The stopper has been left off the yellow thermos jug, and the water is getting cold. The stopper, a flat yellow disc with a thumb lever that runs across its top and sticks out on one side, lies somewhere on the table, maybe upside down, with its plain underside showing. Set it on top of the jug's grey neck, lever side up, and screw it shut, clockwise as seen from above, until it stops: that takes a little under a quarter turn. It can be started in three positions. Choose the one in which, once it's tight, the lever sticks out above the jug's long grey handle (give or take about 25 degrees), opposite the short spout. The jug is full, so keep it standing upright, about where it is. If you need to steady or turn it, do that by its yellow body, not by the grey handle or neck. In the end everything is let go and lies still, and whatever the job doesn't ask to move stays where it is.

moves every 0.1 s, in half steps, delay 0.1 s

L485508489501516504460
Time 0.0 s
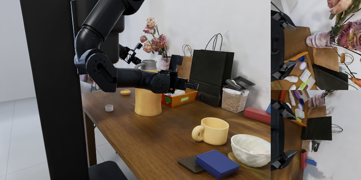C517 R570562482575524562564500423107e461521403 L521565612579557521526501403107e421533540

L470516476501530507460
L457526476503536510460
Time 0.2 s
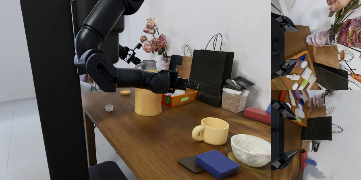C517 R570562482575524562564500423107e461521403 L519565611580558515518501402089e419532542

L457528473505536512479e431470554
L458526475505536512492e438466556
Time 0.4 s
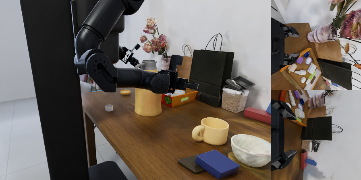C517 R570562482575524562564500423107e461521403 L516567608580560506505503400064e413530546

L458524475505538512500
L463524474503536513500
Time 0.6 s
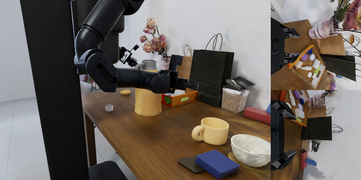C517 R570562482575524562564500423107e461521403 L512569606578563497492505400059e407527552

L464522475505536512500
L467520475506536511500
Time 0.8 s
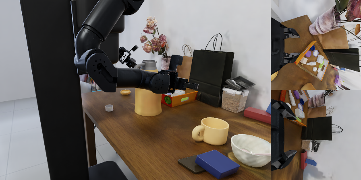C517 R570562482575524562564500423107e461521403 L509571603574566487478506403059e404524556

L464522478506536511500
L465522477506536511500
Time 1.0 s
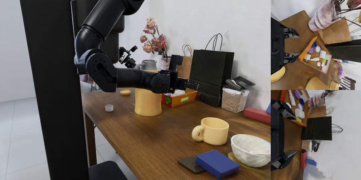C517 R570562482575524562564500423107e461521403 L506572601570568480466507406059e401521559

L465522480506536511500
L468520480506536511500
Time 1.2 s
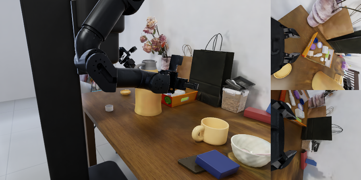C517 R570562482575524562564500423107e461521403 L503574598565571472453508412059e400519563

L469520481506536511500
L473518480506536511500
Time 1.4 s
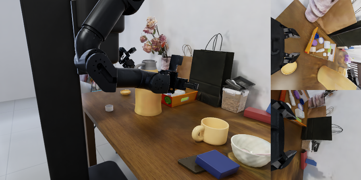C517 R570562482575524562564500423107e461521403 L499576596558574466442508419059e399517566

L473516483508536509500
L476516483509536508500
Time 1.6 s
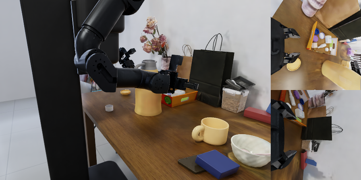C517 R570562482575524562564500423107e461521403 L497577594551576460432508427059e399515569

L474518485508536509500
L476518483506538508500
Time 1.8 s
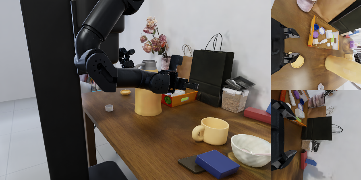C517 R570562482575524562564500423107e461521403 L494579592543579457423508437059e400513572

L479516487506536508500
L479516487506536508500
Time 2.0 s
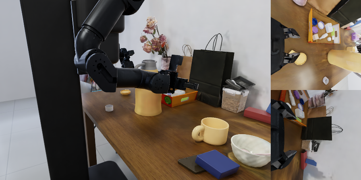C517 R570562482575524562564500423107e461521403 L492580591535581453415507448059e401511575

L480516485508536506500
L481518487508536506500
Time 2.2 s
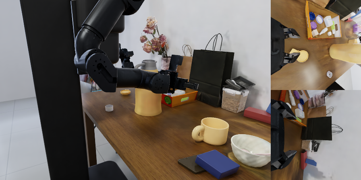C517 R570562482575524562564500423107e461521403 L489582589527583451408506460059e403511577

L481518487507538505500
L483518488505538506500
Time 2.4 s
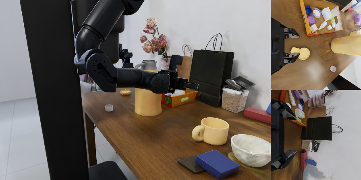C517 R570562482575524562564500423107e461521403 L487584587518585450404505473059e405510579

L484518490505532506500
L492512494504520502500
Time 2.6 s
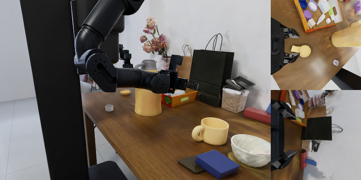C517 R570562482575524562564500423107e461521403 L485586586510586450401504486059e408510581

L493510495503518503500
L492510496503518503500
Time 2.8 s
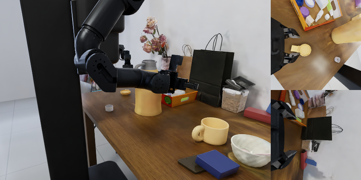C517 R570562482575524562564500423107e461521403 L484587585506587451400503493059e410510581

L495510494503518503500
L492510494503518503500
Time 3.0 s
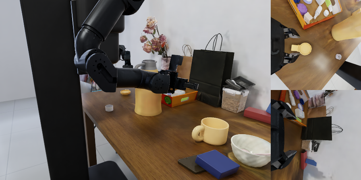C517 R570562482575524562564500423107e461521403 L483588585502587451400502500059e412510582

L495510494503518503500
L493510495503516503500
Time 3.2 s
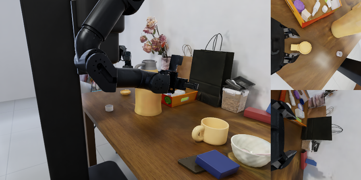C517 R570562482575524562564500423107e461521403 L482589584498588452400501506059e413511582

L499506496501510502500
hold
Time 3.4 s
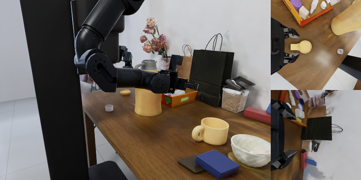C517 R570562482575524562564500423107e461521403 L482589584495588453401500511059e414511582

Le499494506
Le498492507
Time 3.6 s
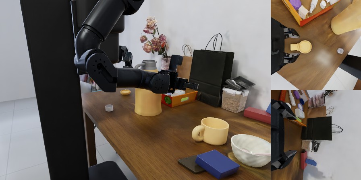C517 R570562482575524562564500423107e461521403 L482590584494588453401500512059e415511583

hold
hold
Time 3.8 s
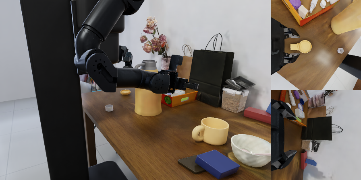C517 R570562482575524562564500423107e461521403 L482590584494588453401499512059e415510583

hold
L496520511499498498500
L492538522500496500500
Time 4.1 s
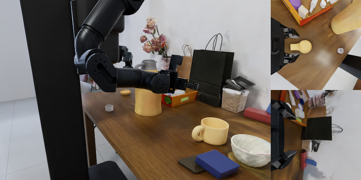C517 R570562482575524562564500423107e461521403 L482590584494588453401500512059e415510583

L488542526
L494528518500496500500
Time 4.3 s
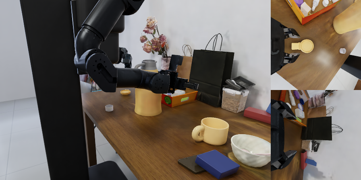C517 R570562482575524562564500423107e461521403 L481594586495588453401500511059e417511583

L498524510
L500524503
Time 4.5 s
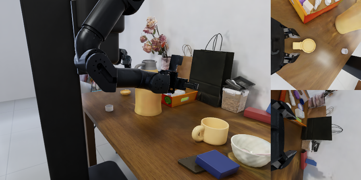C517 R570562482575524562564500423107e461521403 L480597588495588453400500510059e419512583

L502524499
L500518500
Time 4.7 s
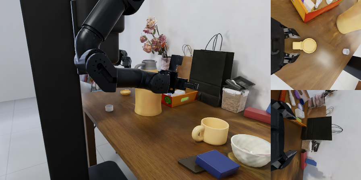C517 R570562482575524562564500423107e461521403 L480599588495588453400500509059e421512583

L500516500
L498516501
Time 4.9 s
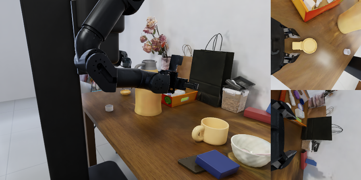C517 R570562482575524562564500423107e461521403 L480601588496588453400500509059e422513582

L500516500
L500514500
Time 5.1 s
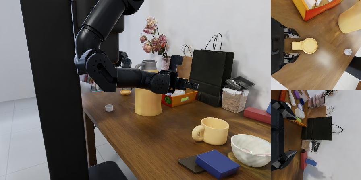C517 R570562482575524562564500423107e461521403 L480603588496588453400500509059e423513582

L500508500
hold
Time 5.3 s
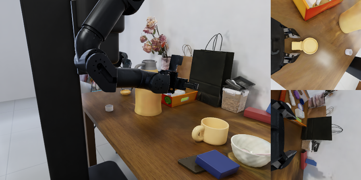C517 R570562482575524562564500423107e461521403 L480604588496588453400500509059e424514582

hold
hold
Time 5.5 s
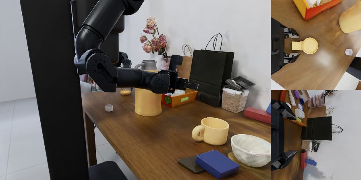C517 R570562482575524562564500423107e461521403 L480604588496588453400500509059e424514582

R500500500500500500486 L498502501500500500460
R500502500500500500486 L498502501500500500460
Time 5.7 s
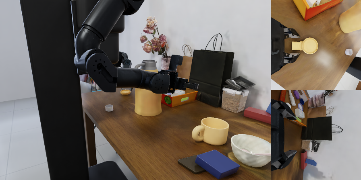C517 R570562482575524562564500423106e461521403 L480604588496588453400500509054e424514582

R500500500500500500489e527494467 L500500500500500500460
Re536492455 L500500500500500500468
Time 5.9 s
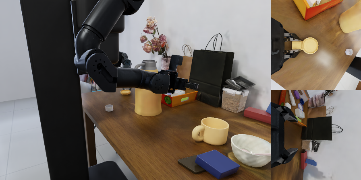C517 R570562482575524561563500422095e462521402 L480604588496588453400500509033e424514582

R498500504 L500474500500500500468
L500450500500500500468
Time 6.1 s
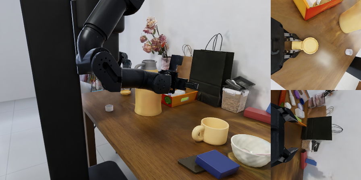C517 R570562482575524562564500423093e464520399 L480603588495588453400500509033e423513582

R493488501505496496500e529488460 L510440484492498496490
R486474501508490494500e536482447 L519442466482496494490
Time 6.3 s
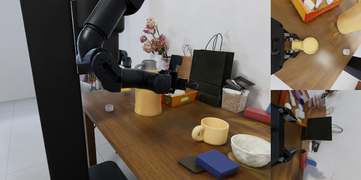C517 R570561483575522563564500423093e465520398 L481597588496587452400500509033e420512583

R478476502506484492500 L523446458478494495490
R483486501505490496500 L514464476486496496490
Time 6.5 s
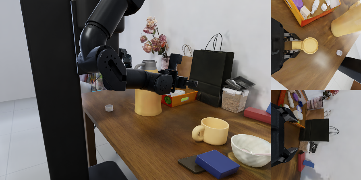C517 R568558483573518566568500426093e468519394 L484592583499584445400503507033e419512583

R484486500505492496500 L516466472486496496490
R481476502508488494500 L521454462480494498490
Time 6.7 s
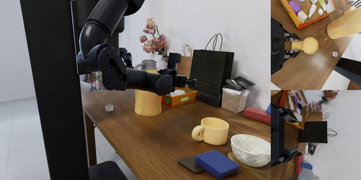C517 R566556483570515569570500429093e468518392 L485588581501581441400505505033e418512583

R480474501509486492500e518486472 L526446456478494495490
R487486497506492495500e517488476 L516466472486496496490e492486512
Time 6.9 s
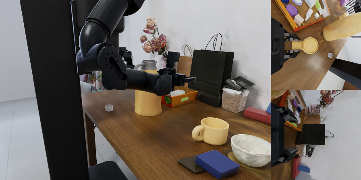C517 R564553484567511573574500432093e468517391 L488583577503576435400506503033e417512582

R484486500507490496500 L514466470485496497490e493484514
R480478504509488495500 L519456463482494500490
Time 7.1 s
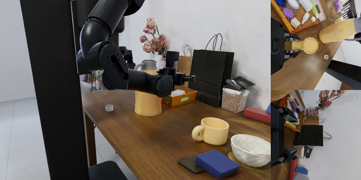C517 R563551484565507576576500435093e469516389 L490579573506572431400508500033e416511583

R480474501509486495500 L529448453479494497490
R486484499506490498500 L516468469486496499490
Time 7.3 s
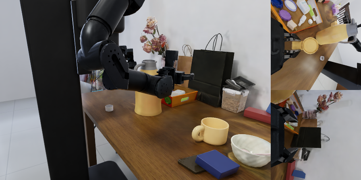C517 R561548485561503579579501439093e470516388 L492574569508567426400508497033e415510584

R487484497507490496500 L516468469485496497490
R483476501511488494500 L523458458479494497490e497494505
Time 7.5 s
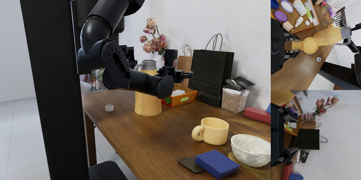C517 R559546485558500582582501442093e471515387 L494571566509563423401509495033e415510583

R481472502511486494500 L528450449477494498490e497494505
R488482502507490496500 L515470467487498500490
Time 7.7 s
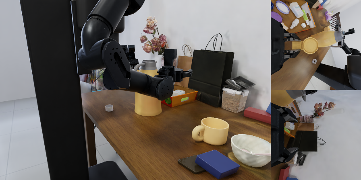C517 R557543486553495584585500447093e471515387 L497566562512556418401509492033e414510583

R487482500507490496500 L518468465486496499490
R483474501510486497500 L523460455479494499490
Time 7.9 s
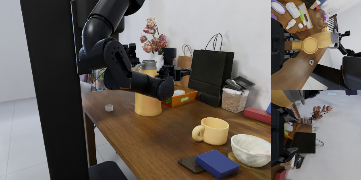C517 R555541486550492586587500450093e472515386 L498563558513553416401509490033e414510584

R481470502512484495500 L526452447476494499490
R488482502507490496500 L519468466484496500490
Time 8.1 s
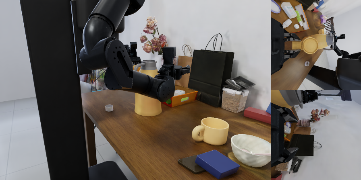C517 R553538487544487589589500455093e473514385 L501559553515546412401508487033e414510583

R488482502507490496500 L519468466486496499490
R483474504510484497500 L524458457479494499490
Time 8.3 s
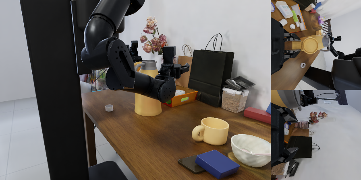C517 R551536487540484590591499459093e474514385 L503556550516541410401507485033e414511582

R481470505512482495500 L528452446476494499490
R491482502509490498500 L518470465484496500490
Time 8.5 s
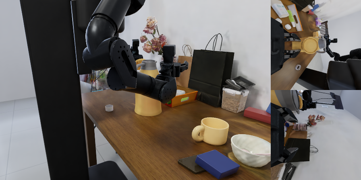C517 R549533488534479592594499465093e476514385 L506551545519534408402506483033e414512581

R490482500509490498500 L516468463484498500490
R484474503510484497500 L523462455480496501490
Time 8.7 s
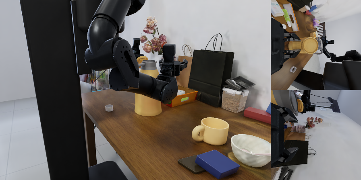C517 R548531488530476592595498469093e477515384 L508548542520529406402505481033e415513580

R481470505510482497500 L527454444477496501490
R490480503506488498500 L516470463486498501490
